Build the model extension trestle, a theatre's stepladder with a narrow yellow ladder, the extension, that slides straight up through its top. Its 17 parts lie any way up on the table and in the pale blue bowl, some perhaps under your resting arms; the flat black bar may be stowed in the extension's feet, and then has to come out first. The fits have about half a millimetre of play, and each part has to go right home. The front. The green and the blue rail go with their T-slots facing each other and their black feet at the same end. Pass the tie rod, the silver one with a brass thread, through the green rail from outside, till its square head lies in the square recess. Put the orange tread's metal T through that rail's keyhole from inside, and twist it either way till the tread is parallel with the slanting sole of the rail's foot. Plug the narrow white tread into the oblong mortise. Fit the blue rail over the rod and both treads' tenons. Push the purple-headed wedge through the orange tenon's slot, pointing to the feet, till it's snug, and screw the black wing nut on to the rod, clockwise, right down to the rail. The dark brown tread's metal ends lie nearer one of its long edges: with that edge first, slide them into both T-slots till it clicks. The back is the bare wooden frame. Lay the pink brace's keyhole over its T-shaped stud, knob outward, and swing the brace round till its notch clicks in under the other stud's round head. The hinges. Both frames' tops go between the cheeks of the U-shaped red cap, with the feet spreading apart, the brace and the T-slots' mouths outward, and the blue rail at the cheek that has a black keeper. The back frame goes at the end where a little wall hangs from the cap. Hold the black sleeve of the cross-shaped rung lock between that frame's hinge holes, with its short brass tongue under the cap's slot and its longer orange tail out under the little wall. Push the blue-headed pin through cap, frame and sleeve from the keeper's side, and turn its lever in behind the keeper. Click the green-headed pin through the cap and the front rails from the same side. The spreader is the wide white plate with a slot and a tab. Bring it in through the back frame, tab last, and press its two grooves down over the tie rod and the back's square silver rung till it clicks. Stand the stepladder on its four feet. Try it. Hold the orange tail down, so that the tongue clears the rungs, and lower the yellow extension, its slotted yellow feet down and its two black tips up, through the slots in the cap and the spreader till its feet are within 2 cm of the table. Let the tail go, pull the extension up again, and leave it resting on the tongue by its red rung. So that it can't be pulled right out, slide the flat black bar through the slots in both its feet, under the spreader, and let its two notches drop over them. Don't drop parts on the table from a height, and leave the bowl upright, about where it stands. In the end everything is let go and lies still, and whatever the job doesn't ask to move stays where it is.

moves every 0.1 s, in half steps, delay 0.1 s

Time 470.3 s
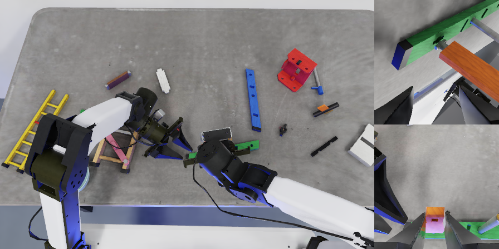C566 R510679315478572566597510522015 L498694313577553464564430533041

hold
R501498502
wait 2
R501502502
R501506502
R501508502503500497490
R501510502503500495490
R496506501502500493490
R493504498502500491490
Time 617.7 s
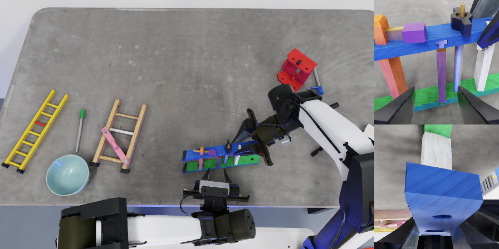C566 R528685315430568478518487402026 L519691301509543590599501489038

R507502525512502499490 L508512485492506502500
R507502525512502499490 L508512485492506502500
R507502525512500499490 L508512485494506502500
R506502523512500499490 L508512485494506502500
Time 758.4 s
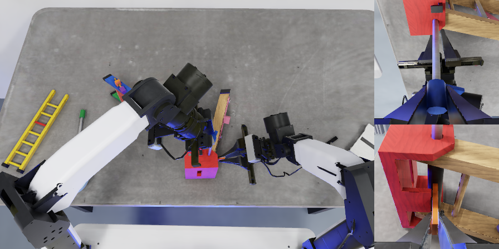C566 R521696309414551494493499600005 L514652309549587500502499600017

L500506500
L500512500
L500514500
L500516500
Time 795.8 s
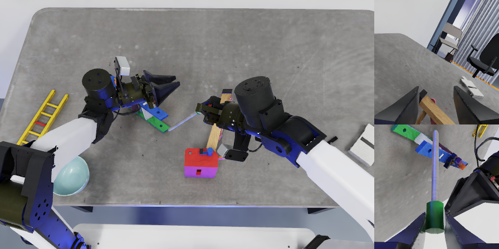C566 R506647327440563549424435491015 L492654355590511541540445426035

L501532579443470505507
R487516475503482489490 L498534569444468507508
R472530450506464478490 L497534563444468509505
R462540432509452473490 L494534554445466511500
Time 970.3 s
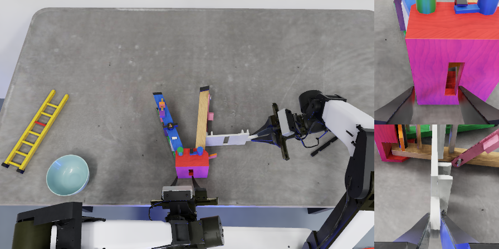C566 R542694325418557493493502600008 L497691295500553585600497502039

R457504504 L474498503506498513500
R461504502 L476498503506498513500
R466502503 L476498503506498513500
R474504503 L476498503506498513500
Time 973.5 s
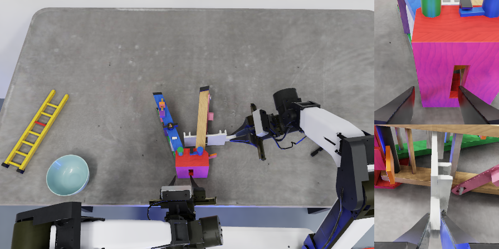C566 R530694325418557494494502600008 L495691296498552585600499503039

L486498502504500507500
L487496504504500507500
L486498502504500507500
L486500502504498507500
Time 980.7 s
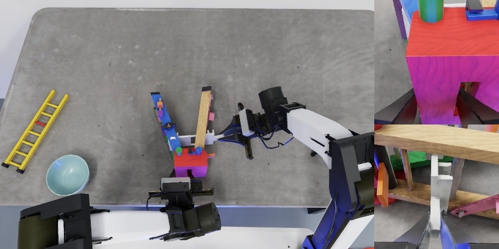C566 R520695325418557493492501600008 L494694302497550587600501503033

R484500500
R483500498500502500494
R483500498
R484500500
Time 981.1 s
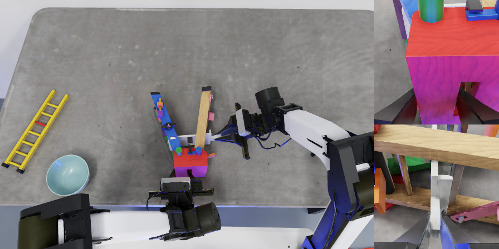C566 R518695325418557493493501600008 L494694302497550587600501503033

R484500500
R482500501
R487500499
R494500500
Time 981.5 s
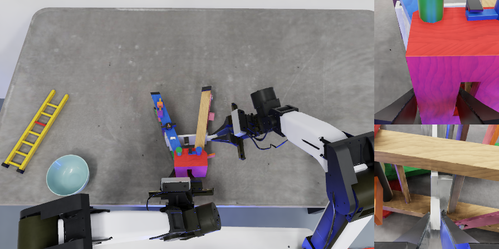C566 R516695325418558494493501600008 L494694302497550587600501503033

hold
hold
R495500504501498504494
R493502506502496506494
R494500510499492504494
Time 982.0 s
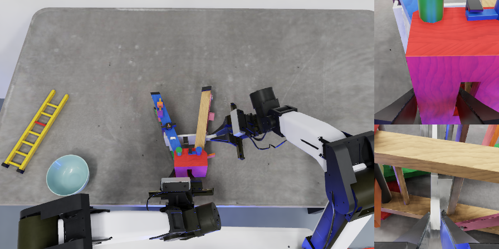C566 R515695326417556492492501600008 L494694302497550587600501503033

R497500511501488502494
R499500513502488499494
R502500514504488499494
R503500518504490499494
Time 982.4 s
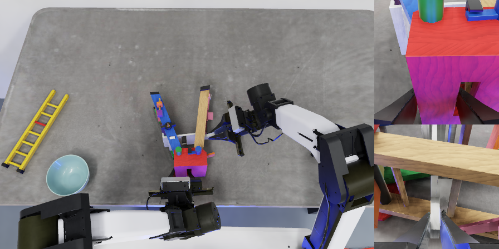C566 R514695327418555486485503599008 L494694302496550587600501504033

R503500520504490501494
R506500523508494500494 L502502493499504502490
R509498525510498499494 L502506491497504503490
R510498530512502499494 L503508489495506504490
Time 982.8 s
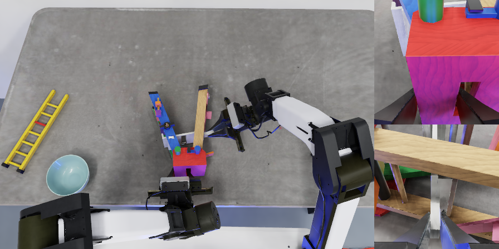C566 R514695329418555482480501598008 L493694303496549587600501504033

R512496534514504498494 L504510486493508504490
R515496537516506498494 L506512484491508505490
R513496540516506498494 L505516480489510505490
R515496546520508497494 L504518478488510508490
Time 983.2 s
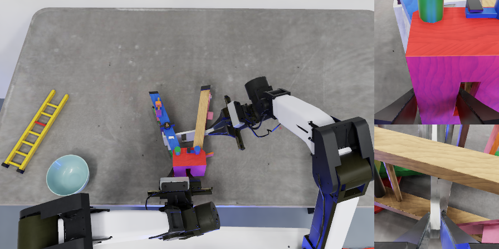C566 R514695330418556484480499598008 L493694303496549587600502504033

R516494551522508498494 L506522476486512508490
R516494551522508498494 L506520476486512508490
R516496550522508498494 L506520476486510508490
R513496540518506497494 L505514482489508505490
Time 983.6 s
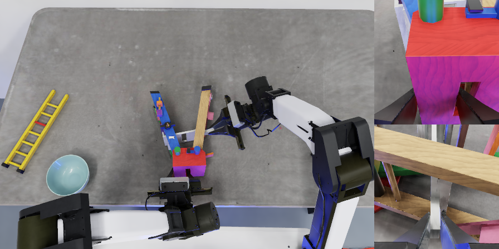C566 R514695330418555484480499598008 L493694303496549587600502504033

R510498530512504499494 L505508488492506502490
R510498522510504497494 L507504494496504501490
R509500516508502498494 L505502496498502499490
R508500512504502499494 L506498500499502498490
R508500506501502498494 L506498498
R506502500499500498494 L506498498
R505502496498500499494 L506498498
R505502495 L506498498
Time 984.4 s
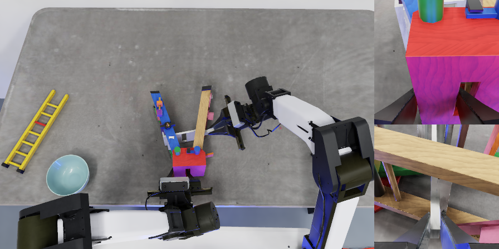C566 R514695330418555484480499598008 L493694303496549587600502504033

R505502496 L506498498
R503502497 L506498498
R503502497 L506498498
R503502497 L506498498
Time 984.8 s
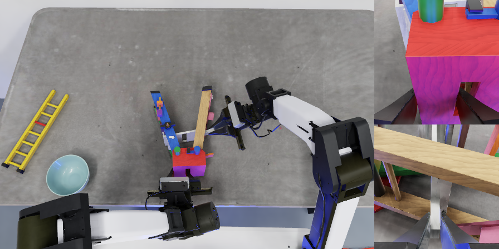C566 R514695330418555484480499598008 L493694303496549587600502504033

R503502497 L506498498
R503502497 L506498498
R503502497 L506498498
R503502497 L506498498
L504498499
L504498499
hold
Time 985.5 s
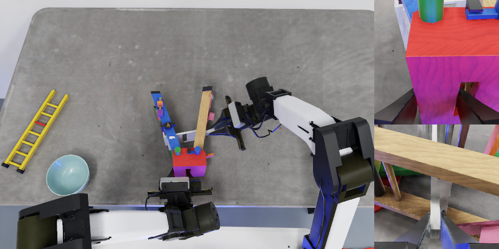C566 R514695330418555484480499598008 L493694302496549587600502503033

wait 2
R504502499
R506500498
R508500500
R510502499
R510500499
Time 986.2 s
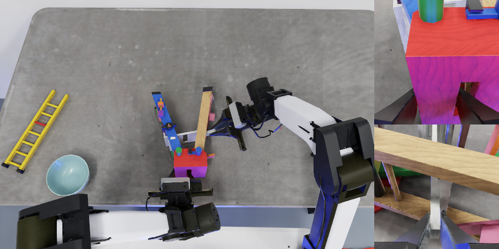C566 R515695329418555483480500598008 L494694302497550587600501502033

R513500501 L497500503
R509502502 L497500503
R507500502 L497500503
R505500503 L496500501
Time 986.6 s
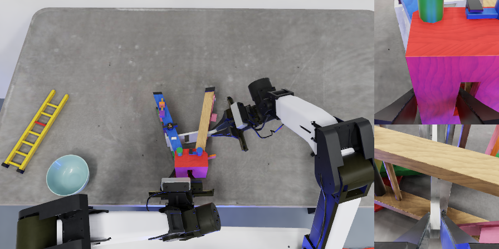C566 R516695329418555483480500598008 L494694302498550586600501502033

R505500503 L496500501
R505500503 L496502501
R505500503 L496502501
R505500503 L496500501
R505500503 L496502501
R503502503 L496502501
L496502501
L496502501
L496502501
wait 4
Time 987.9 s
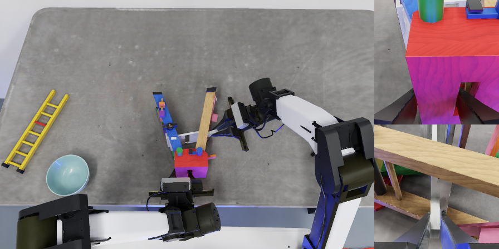C566 R516695329418555483480500598008 L494694302498550586600501502033

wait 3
R502500499500502500494
R504500499500506500494
R506500498499508498494
R506500498499508498494
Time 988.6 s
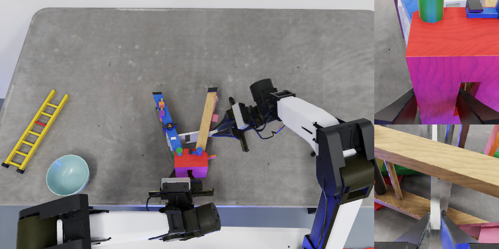C566 R517695329418555486483500599008 L494694302498550587600501502033

hold
hold
hold
hold
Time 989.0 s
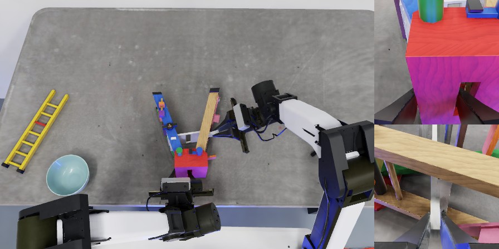C566 R517695328418555487484500599008 L494694302498550587600501502033

hold
hold
R499502498500508500494
R499502496500518500494
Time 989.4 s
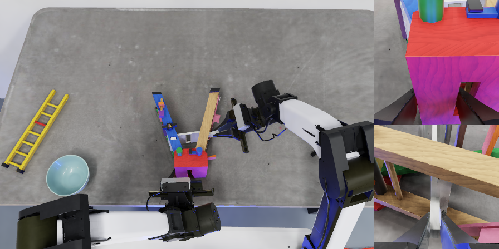C566 R518695328417555490488500599008 L494694302498550587600501502033

R498500501500520500494
R495500505502518499494
R497498513506512498494 L498502499
R500496521508508498494 L497504497497500503490
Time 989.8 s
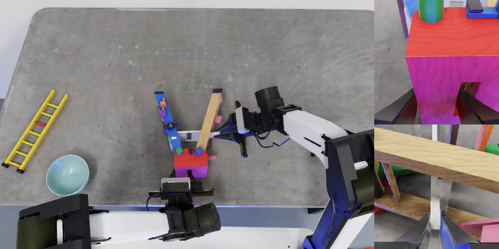C566 R518695328417555497497501600008 L494694302497550587600501503033

R502496529512506497494 L498508492495502504490
R503494534515506496494 L497508490495504505490
R505494540517508495494 L497510488496506507490
R507494548521508494494 L496512487494506508490
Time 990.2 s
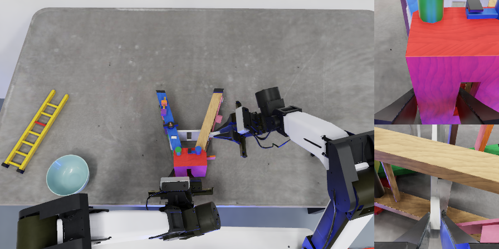C566 R518695328417556498498501600008 L494694302497550587600500504033

R511492553523510494494 L496514485493506510490
R513492561525512493494 L495516483491508511490
R512492559525512493494 L495520481491508511490
R514492558525510493494 L494522479489510513490
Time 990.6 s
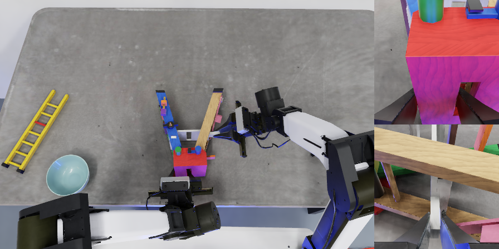C566 R518695328417555498498500600008 L494694303496550587600500504033

R511494547521508494494 L494520479489510513490
R508494535515506496494 L494520479489510513490
R503496526512504497494 L495516483493508510490
R501498520510502497494 L498512486494506508490
R500498516508502498494 L499510488496506507490
R500498516508502498494 L497508488496506507490
R499498511506500498494 L500506492497504505490
R497498505504500499494 L500502494499502502490
R496500499500498500494 L501500498
R495500495 L502498499501500502490
R495500495
R495500497
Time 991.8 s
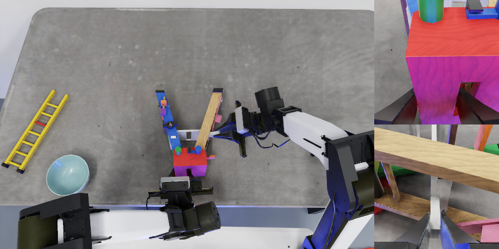C566 R518695328417556498498500600008 L494694303496550587600501504033

R495500497 L501500498
R495500497 L503500497
R495500497 L503500497
R495500497 L501500498
R495500497
R495500497
R495500497
R496500499
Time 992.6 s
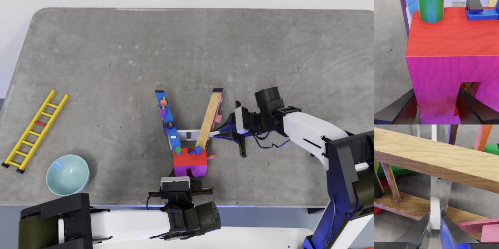C566 R517695328417556498498500600008 L494694303496550587600501504033

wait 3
R498500499498498501516
R498500499498498501516
R499498496499498502512
R499496496
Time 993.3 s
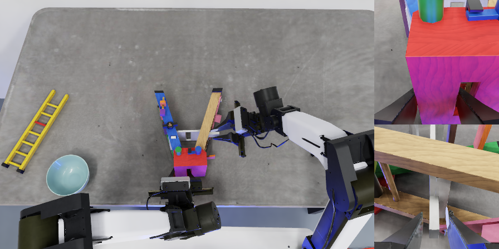C566 R517696328418557498498500600022 L494694302496550587600501504033

R499496496
R499496496
R499494496
R520478497
R543460498
R562448499
R567448494
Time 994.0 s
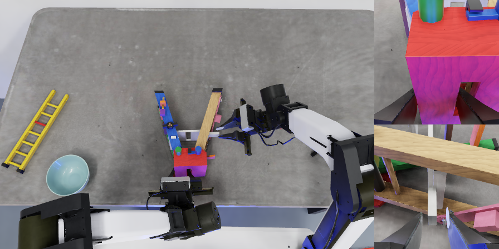C566 R526690329418557499499500600022 L494694302496550587600501504033

R573450488497496505500
R582448488499496504500
R551462488500496506500 L501492502498502499490
R516480489498496507500 L501484504496502499490
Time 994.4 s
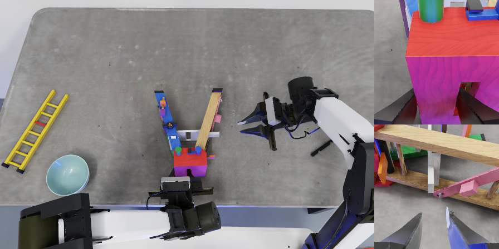C566 R539684329419558498498501600022 L493694302497551586600501503033

R493488491498496509500 L502474506494500500490
R495490495500498508500 L503468510491500498490
R495490495500500508500 L505450509487498497490
R495490497500500506500 L505436509484498496490
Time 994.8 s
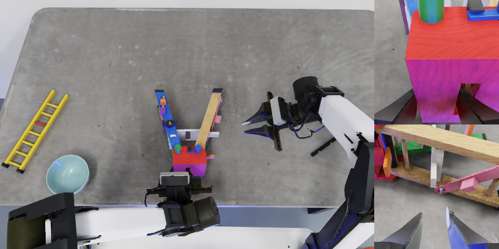C566 R538684328419558497497501600022 L493689303496560580600503502034

R495488497500500506500 L504428501484498496490
R495488497500500506500 L505426495486498496490
R495488497500500506500 L505424488486496494490
R495490497500500506500 L506422486487496491490
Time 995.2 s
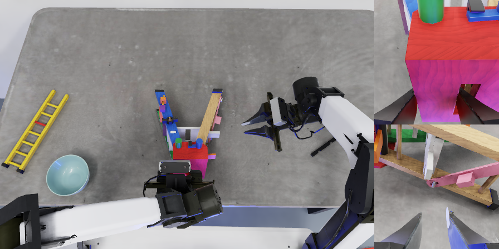C566 R538684329419558498497500600022 L493681300496571570600506500033

R497490497500500506500 L510422483487496491490
R497490497498500507500 L512422482490494493490
R497490497498500507500 L513424480489494491490
R497490497498500507500 L514424482491494490490
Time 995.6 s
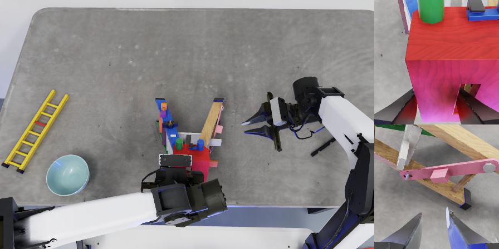C566 R538684329419558498497500600022 L493670291495584554600507498033

R495490497500500506500 L516428481495494491490
R495490497500500506500 L517430481501494489490
R497490497500500506500 L520436482509494489490
R497490497498500507500 L520438488515492487490
